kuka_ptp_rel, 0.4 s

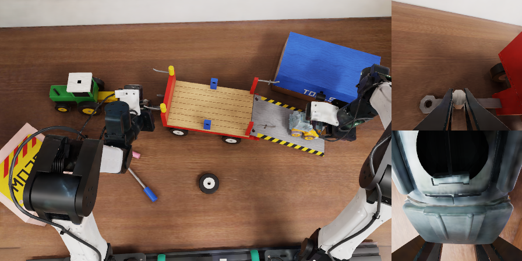R joints -23 115 79 -58 -14 -102, 339 -348 45, 3 26 -97, 98 -19 -2, 35. L joints -9 113 37 46 10 -11, 441 151 46, 82 -30 -48, -19 -95 26, 14. Camera 23 28 898, 36 -2 -93, -4 -100 0

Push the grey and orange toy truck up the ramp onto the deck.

R: PTP_REL {A1 5.54, A2 -2.22, A3 -0.18, A4 -0.10, A5 -4.21, A6 6.00}
R: GRIP(35.0)
L: GRIP(9.7)
